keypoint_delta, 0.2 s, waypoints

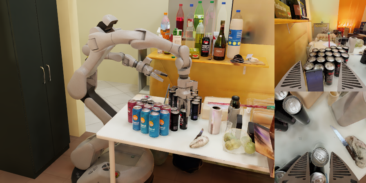R 304 717 1574, 7 100 3, 44 0 -90, 69. L 213 619 2009, 88 36 -31, -35 2 -94, 119. Base. Camera 837, 0 34 94, 100 0 0

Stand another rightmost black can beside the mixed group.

R501493500497499504501499495 L500500500502500504498500496 B500500500
